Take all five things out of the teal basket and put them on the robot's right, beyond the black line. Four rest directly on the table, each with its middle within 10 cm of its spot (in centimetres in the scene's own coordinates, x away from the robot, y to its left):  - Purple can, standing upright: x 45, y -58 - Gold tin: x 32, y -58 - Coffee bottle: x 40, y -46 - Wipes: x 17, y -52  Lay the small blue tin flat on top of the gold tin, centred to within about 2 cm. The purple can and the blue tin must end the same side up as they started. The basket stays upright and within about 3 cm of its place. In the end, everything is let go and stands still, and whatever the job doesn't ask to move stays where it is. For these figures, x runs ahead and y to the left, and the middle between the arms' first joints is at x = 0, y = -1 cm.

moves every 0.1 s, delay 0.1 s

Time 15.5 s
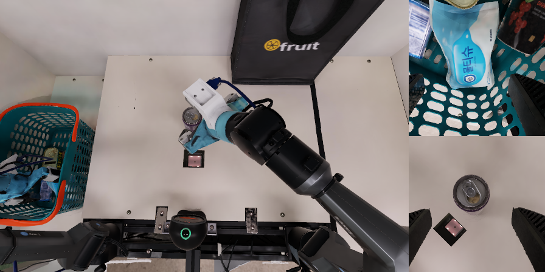C575 R500630298464585538573500569089 L370691256516599496584488553093

L502500499
L502500499
hold
hold
hold
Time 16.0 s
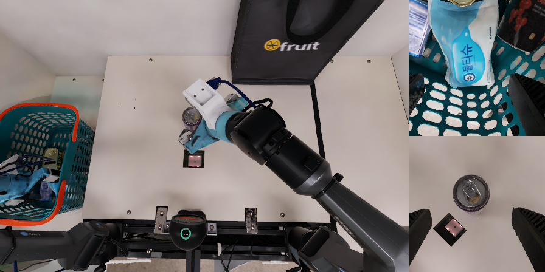C575 R500631298464585538573500569089 L371691256517598496584488553093

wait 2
R499504501 L500503501
R497508503 L500506501500499500500
R493519507 L500515501501498500500
R489529510 L499523502501496501500
R487538513 L499530503501496502500
R486542514 L500533504501496502500
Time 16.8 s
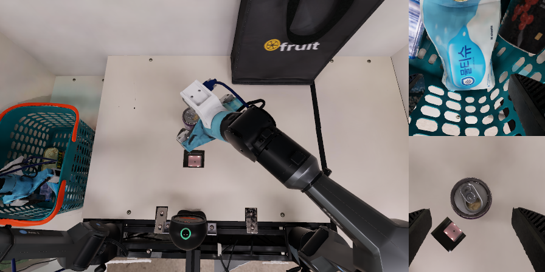C575 R498635300464585538573500569089 L372695255518598495584487553093

R488537513 L500529504501497502500
R490531511 L500525504502497502500
R493520508 L498517505502498502500
R495513505 L498511505502498502500
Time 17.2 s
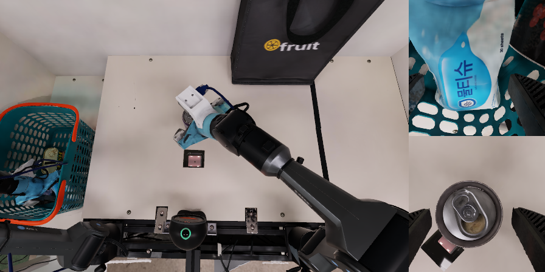C575 R494648304465586538572500569089 L373705255518598495583487554093

R498506503 L497506504
R499503501 L497503504
R500501500500500500460 L497502504501499501460
R501500500500500500460 L497501504501499501460
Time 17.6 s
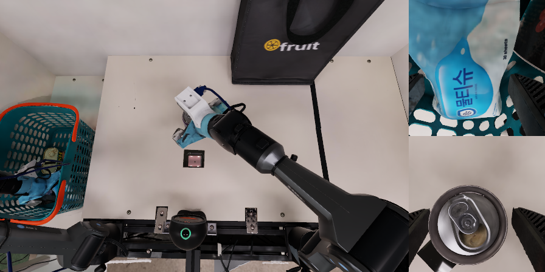C575 R493651305464585538572499569083 L373707255518598496582487555089

R501500500500500500460 L498501504501499501460
R501500500500500500460 L498501503501499501460
R500500500500500500460 L498500503501499501460
R501501500500500500460 L498500503501499501460
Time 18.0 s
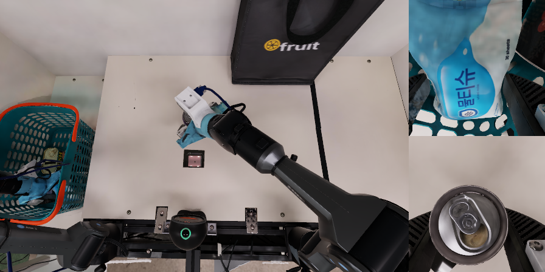C575 R493651305464585538572499569057 L373707255518598496582487555081

R501500500500500500460 L499500502501499501460
R501495499 L498495502
R501489498 L498489501
R502479497 L497479501
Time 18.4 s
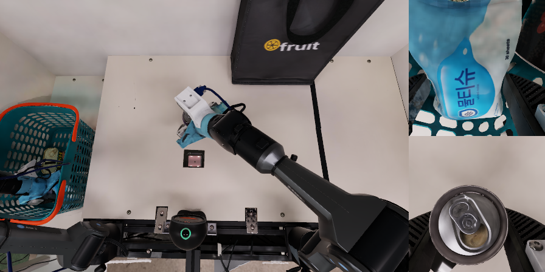C575 R493651305464585538572499569057 L373707255518598496582487556081

R503469497 L495469501
R502468498 L495469500
R501472498 L494474500
R501482499 L496483499
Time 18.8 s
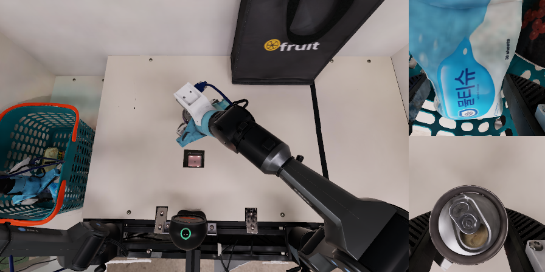C575 R493645305465586538572499569057 L372701256517598498582487556081

R501489499 L498489498
R501492499 L498492497
R500492500 L497492497
R500492500 L497492498
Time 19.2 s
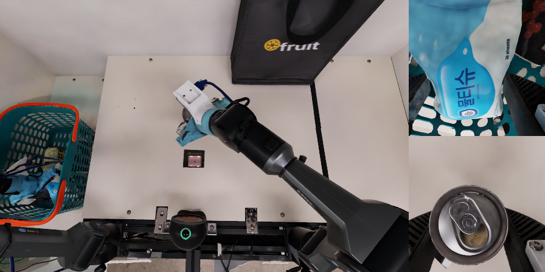C575 R494644304465586538572499569057 L372700257517598498582487556081

R500492500 L497492498
R500492500 L497494498
R500495500 L497496498
R500497500 L499498498
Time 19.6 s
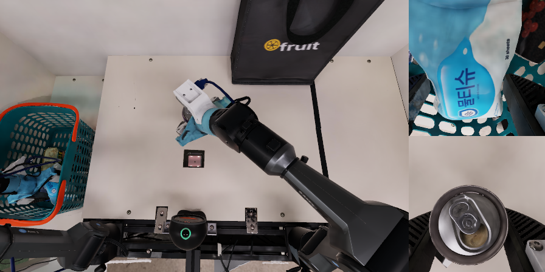C575 R494642304464585538572499569057 L372698257517598498582487556081

hold
hold
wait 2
R506500502499501500490 L500496502500502500490
R511500504498503499490 L500490505500503501490
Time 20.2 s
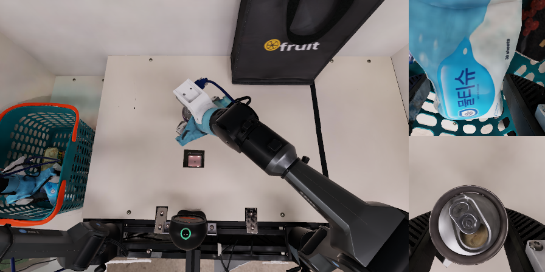C575 R494641304464585538572499569057 L372697256517599497582488556081

R527500508496507497490 L500476511500506504490
R542500513494511496490 L500464517501509506490
R563500519492516495490 L503448526502513510490
R576499522491520495490 L505437531502515512490
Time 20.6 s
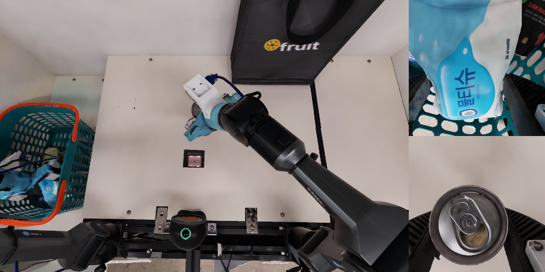C575 R500641306469587537575499566057 L372691259514599496585490552081

R586499522491522495490 L511429536504516515490
R589498521491523495490 L514425538505516516490
R589498520492523496490 L522429538507515516490
R589497519493524497490 L527434538508514515490
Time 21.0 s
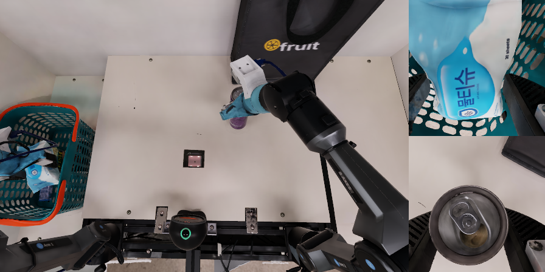C575 R527641314483592535589499546057 L374669270498600500594502535081

R590497517494524497490 L535448534509509511490
R590496516495524498490 L539459532509506507490
R590498515497524498490 L551474531509500501490
R591500514498523498490 L560484533510497496490
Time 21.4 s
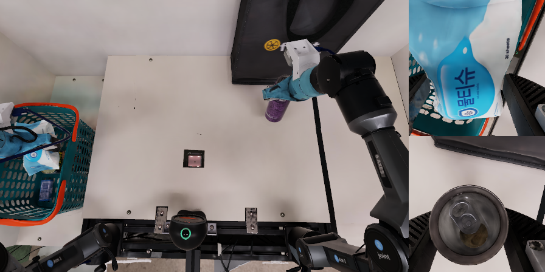C575 R561637321496594533599498517057 L387649282485598510597512523081

R591501513499523498490 L572495532508494491490
R592500513500522498490 L579502530506491487490
R593500512502522498490 L585510525502489484490
R593500511504521498490 L587514521499488482490
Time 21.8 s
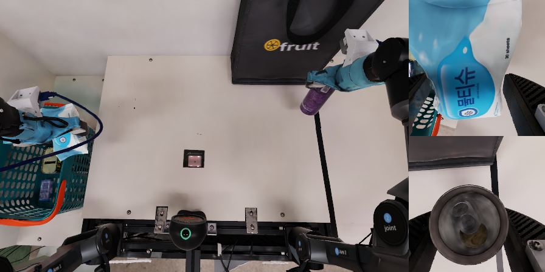C575 R591636326506594534600497490057 L410646292491598517596503529081

R593501510506521498490 L588519517495486482490
R593500511508520498490 L588520514493486483490
R589502512510518498490 L583520512491486486490
R584504512511516498490 L578519511491486488490
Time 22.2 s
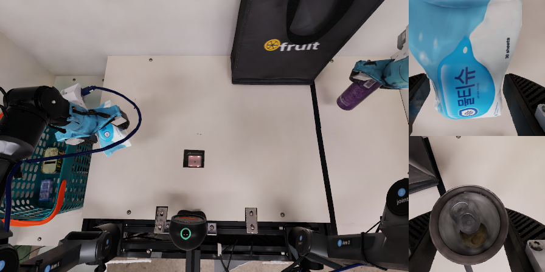C575 R622635328517591537594496467057 L438651295506599510590490542081

R570509511510513498490 L565521508490488491490
R559513511509511498490 L555523505489489493490
R541521509507508499490 L537528504491492496490
R528527508506505499490 L524531503493495497490
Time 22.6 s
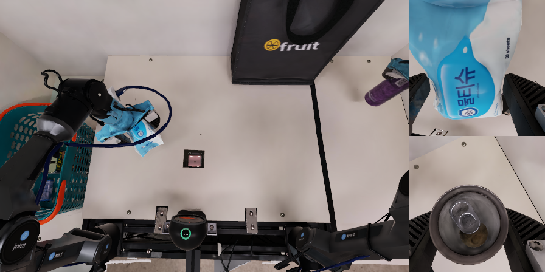C575 R644637331525587542588497453057 L458659296513599499583489555081

R515534506503503500490 L513534504496497498490
R507541504 L508536504
R503536502 L505531503
R502529501 L504524502
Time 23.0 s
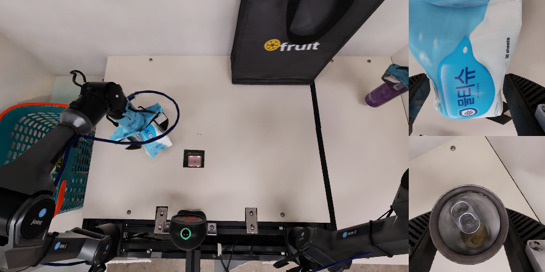C575 R649644332527585545587498451057 L461667296514599494581492558081

R502517501 L504514502
R502510502 L504508502
R502507501501500501524 L503507501501501499514
R502506501501500501524 L503507500500501500514
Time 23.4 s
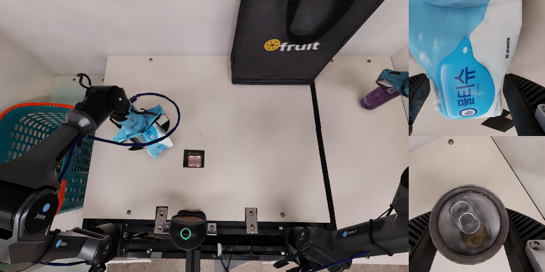C575 R649650332527585544587498451057 L461671297515599495581491559081

R502507500501501501521 L503507499500501500511
R502507500 L502505499
R502507499 L501502499
R501506499
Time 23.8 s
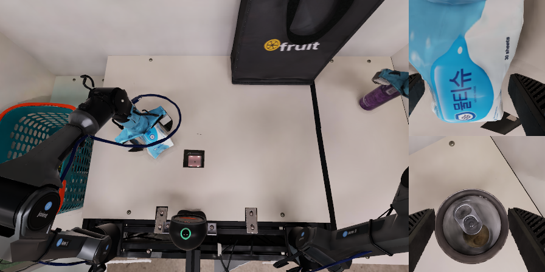C575 R650650333527585545587499451079 L462673297515599495581490558093

R500503499
hold
hold
hold
